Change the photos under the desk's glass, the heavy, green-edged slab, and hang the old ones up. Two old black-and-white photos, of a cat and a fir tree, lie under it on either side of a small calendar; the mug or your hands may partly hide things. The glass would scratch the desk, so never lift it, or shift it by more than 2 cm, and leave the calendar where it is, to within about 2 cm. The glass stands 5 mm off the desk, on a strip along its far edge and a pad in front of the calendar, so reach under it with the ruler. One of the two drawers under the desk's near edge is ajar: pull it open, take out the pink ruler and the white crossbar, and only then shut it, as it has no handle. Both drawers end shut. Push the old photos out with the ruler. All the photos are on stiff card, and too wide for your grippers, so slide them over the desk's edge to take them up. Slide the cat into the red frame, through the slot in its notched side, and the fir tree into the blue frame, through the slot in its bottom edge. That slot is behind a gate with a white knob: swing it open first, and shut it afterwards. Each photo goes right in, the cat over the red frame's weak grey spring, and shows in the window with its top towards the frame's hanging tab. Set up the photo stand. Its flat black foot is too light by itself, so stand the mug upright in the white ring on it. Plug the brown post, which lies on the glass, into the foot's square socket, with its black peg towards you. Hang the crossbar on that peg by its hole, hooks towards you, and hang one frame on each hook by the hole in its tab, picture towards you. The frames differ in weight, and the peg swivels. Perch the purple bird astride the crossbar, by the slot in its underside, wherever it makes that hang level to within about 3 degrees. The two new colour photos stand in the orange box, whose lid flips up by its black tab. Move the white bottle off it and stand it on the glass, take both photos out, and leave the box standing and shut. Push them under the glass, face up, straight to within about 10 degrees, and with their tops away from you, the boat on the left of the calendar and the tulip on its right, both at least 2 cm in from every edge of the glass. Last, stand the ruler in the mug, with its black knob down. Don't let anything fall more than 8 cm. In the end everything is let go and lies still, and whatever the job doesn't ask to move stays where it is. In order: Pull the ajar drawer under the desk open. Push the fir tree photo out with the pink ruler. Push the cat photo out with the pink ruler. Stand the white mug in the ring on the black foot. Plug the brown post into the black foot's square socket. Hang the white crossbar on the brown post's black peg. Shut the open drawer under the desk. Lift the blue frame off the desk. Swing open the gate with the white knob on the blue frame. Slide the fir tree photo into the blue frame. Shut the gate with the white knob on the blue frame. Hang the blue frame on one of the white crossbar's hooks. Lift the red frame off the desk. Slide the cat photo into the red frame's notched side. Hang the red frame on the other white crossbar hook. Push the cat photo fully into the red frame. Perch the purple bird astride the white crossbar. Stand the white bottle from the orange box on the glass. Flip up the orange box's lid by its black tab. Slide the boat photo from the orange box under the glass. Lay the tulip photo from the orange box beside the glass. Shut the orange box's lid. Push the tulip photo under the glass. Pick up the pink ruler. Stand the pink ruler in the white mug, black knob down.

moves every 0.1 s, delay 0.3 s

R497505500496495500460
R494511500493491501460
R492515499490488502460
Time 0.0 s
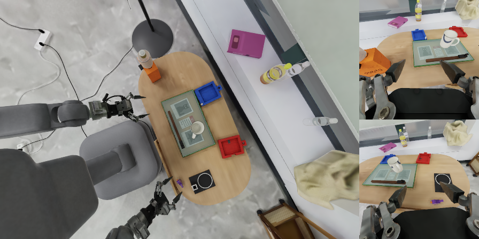C587 R500666177567561543554500416089e407579074 L460664276578559522527501404089e319586239

R491517499489486501469
R492516500489485501481
R491518499488485502490
R492516500488485501500
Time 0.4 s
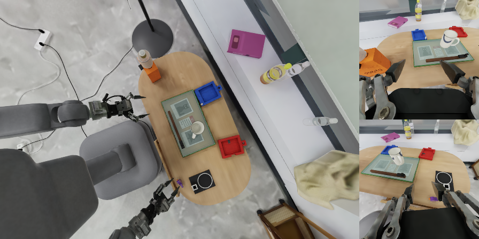C587 R497670176560567544565492424044e413578072 L460664276578559522527501404089e319586239

R491517500488485501500
R491517500489486501500
R492517500489486501500
R492517499488485502500
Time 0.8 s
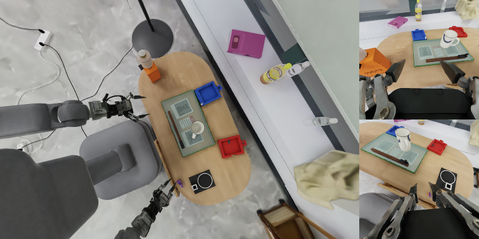C587 R493677176549576543579482442030e423577069 L460664276578559522527501404089e319586239

R492516500489485502500e532503502
R493516500489486501500
R492517499488485501500
R492516501489485501500
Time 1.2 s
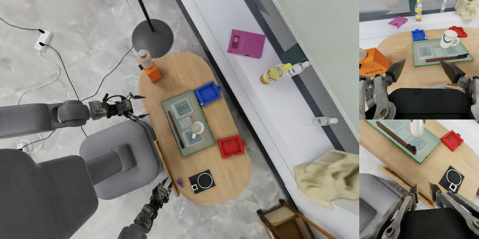C587 R489685175538584539590476464030e433578070 L460664276578559522527501404089e319586239

R493516500489486501500
R492517500492486501500
R497510499492491501500e594477518
R496511499490491501500e627467540
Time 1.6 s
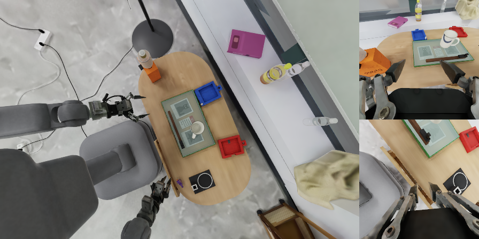C587 R485691175529590532596473488030e445580072 L460664276578559522527501404089e319586239

R499514490485486499500e635463558
R499520479481482499500e630461575
R506518471482485497500e604464566
R512517467481484496500e590465569
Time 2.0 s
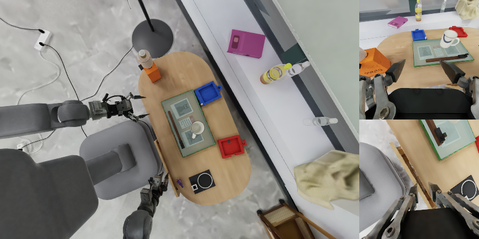C587 R480695180522592531597476500030e467578079 L460664276578559522527501404089e319586239

R516516468482484496500e573469566
R515511480486486496500e551478557
R511506494493490497500
R500506500496493499500
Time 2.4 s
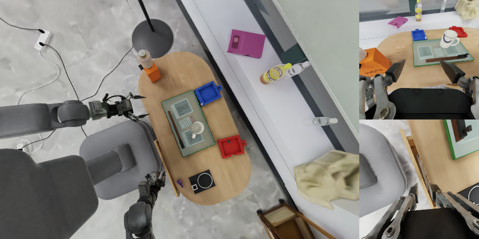C587 R475701177517597519596480518030e493572097 L460664276578559522527501404089e319586239

R498507498495494500500e515497530
R498506500495494500500e516496533
R500506501496494500500
R500504500498496500500
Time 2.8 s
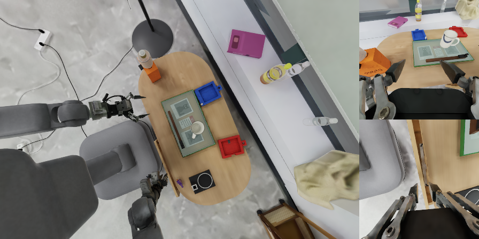C587 R477704173517598511593480532030e506568112 L460664276578559522527501404089e319586239

R501501499e504498509
Re503498506
R502500501
hold
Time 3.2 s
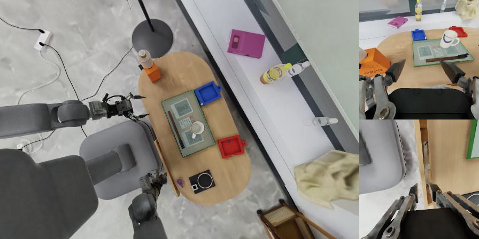C587 R477706173516598507591482538030e509567121 L460664276578559522527501404089e319586239

hold
R502509501
R503518501
R502514499e504504521
R501512499e506501525
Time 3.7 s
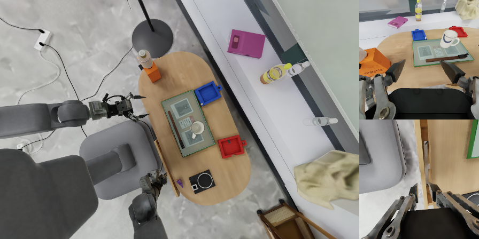C587 R477707173516598507591482538030e510567123 L460664276578559522527501404089e319586239

R504512501
R505513500
R501508499e504500521
R499506499e505498526
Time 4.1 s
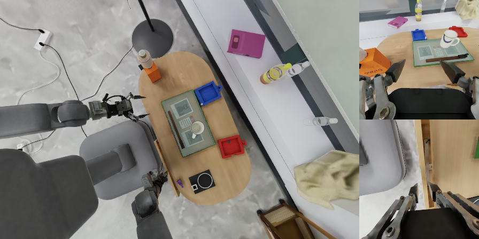C587 R478712174516598508591482538030e511568130 L460664276578559522527501404089e319586239

R503506501
R504507500
R502508500
R500508499e501501522
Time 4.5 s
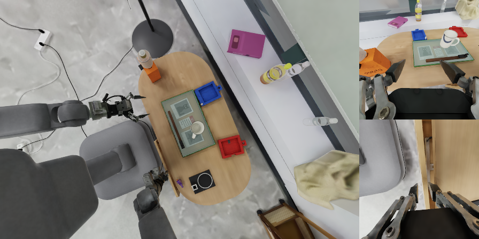C587 R478716174516598507591482538030e512569137 L460664276578559522527501404089e319586239

R500506500e503499525
R503502500
R502501499
hold
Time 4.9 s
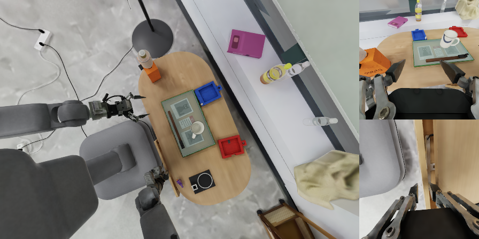C587 R478719174516598507591483538030e512570141 L460664276578559522527501404089e319586239

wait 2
R487500495
R473500489
R460501483
R457501481e492517504
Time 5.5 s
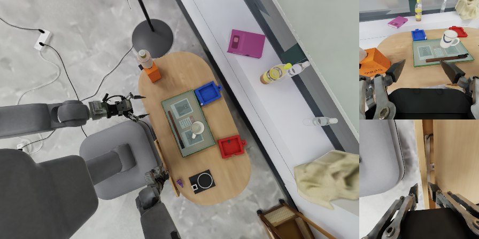C587 R479719174517598508590481539030e512570144 L460664276578559522527501404089e319586239

R466501485e495511510
R469501486
R474500488
R471500488
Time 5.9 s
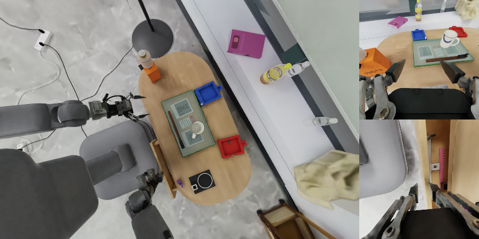C587 R468719170518598508590480538030e510575143 L460664276578559522527501404089e319586239

R476500490e495509509
R481500492e496507512
R485500493
R485500494
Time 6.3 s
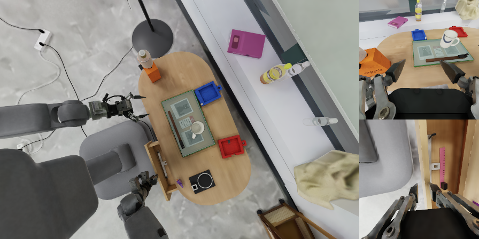C587 R460719166518598508590481538030e508579144 L460664276578559522527501404089e319586239

R484500493
R485500494
R487500494e497505506
R488500494e497505507
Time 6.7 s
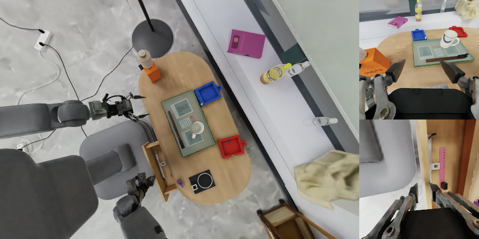C587 R456719164518598508590481538030e507581147 L460664276578559522527501404089e319586239

R488500494
R490500495
R492500496
R494500497
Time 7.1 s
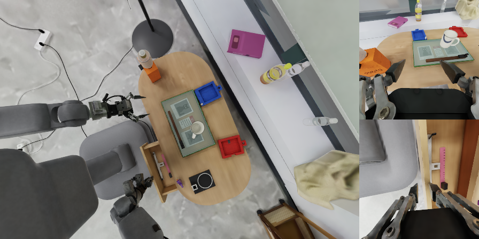C587 R453719163518598508590481538030e506582148 L460664276578559522527501404089e319586239

R496500498
R496500498
R496500498
R496500498
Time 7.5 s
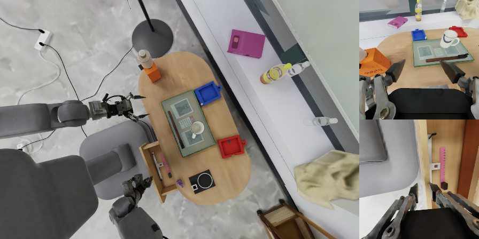C587 R452719162517598508590481538030e505583148 L460664276578559522527501404089e319586239

R496500498
R497500498
R497500498
R497500498
R497500498
R497500498
R498500499
R498500499
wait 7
R499483499500500500516
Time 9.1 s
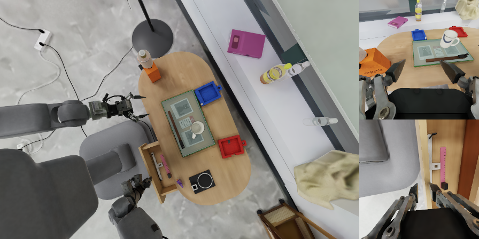C587 R451719162517598507590482539030e505583148 L460664276578559522527501404089e319586239

R497467498500500500516
R501468500502505499511
R508478501504510499500
R513490501505515499500
R518497501506517498500e501494475
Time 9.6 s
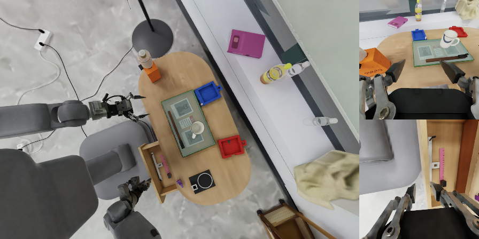C587 R449711161516598507591483538043e507580146 L460664276578559522527501404089e319586239

R519500501507518498500
R518501499507518499500
R518501499506518498500
R518501499506518498500
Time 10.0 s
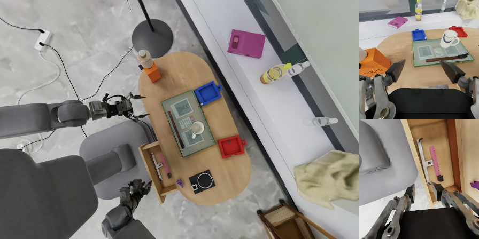C587 R452708160517598510597481517045e508577137 L460664276578559522527501404089e319586239

R517501499507519499500
R518502498506519499500
R518502498506518498500
R518501499506518498500e489499471
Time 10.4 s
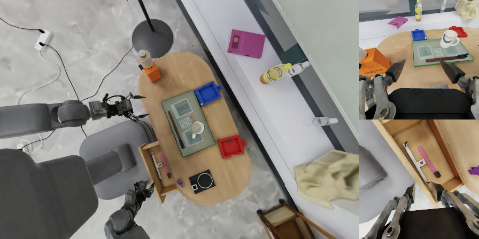C587 R457708160521597514598481490045e507576127 L460664276578559522527501404089e319586239

R517501497506518499500e488499471
R518501498506519499500
R518501497506518498500
R517501499506518498500
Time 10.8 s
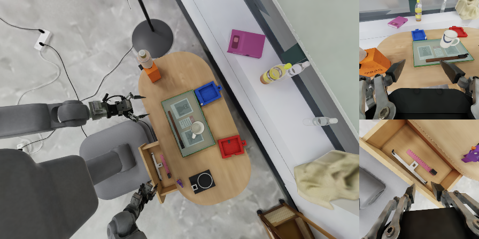C587 R462708159525596517591483463045e504575116 L460664276578559522527501404089e319586239

R516504496506518499500
R518506498506518499500
R518510496505518498500
R518512498506518498500e485509486
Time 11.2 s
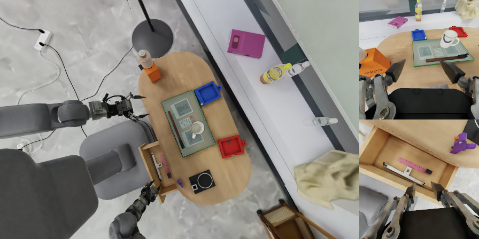C587 R466709159529594518579487439045e500576109 L460664276578559522527501404089e319586239

R515514497505516499500e485509486
R515512496504513499500
R513509498503510498500
R511507497502508498500
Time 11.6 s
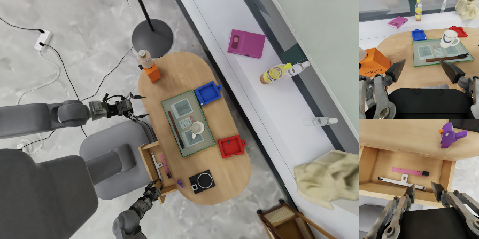C587 R471713158533593518561493421045e496578104 L460664276578559522527501404089e319586239

R509506499502506499500
R509506499502506499500e490504491
R510506499502507499500e488505490
R510506497502507499500
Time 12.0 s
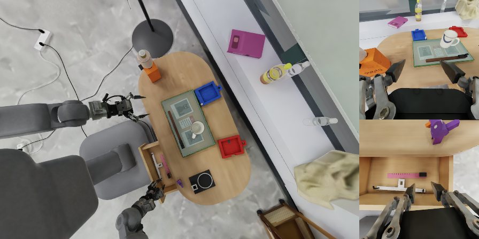C587 R474717157536592517550497413045e492581102 L460664276578559522527501404089e319586239

R510504498501505498500
R508502498500503498500
R505501499e496501496
R505500499e497500496
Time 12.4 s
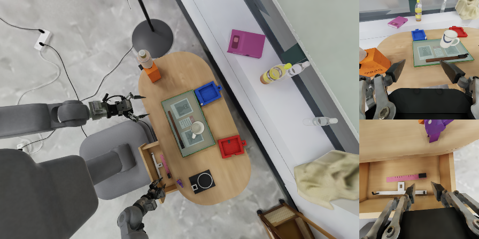C587 R475719157537591517542500409045e489582099 L460664276578559522527501404089e319586239

R506500498
R507499498
R507499498
R506499498
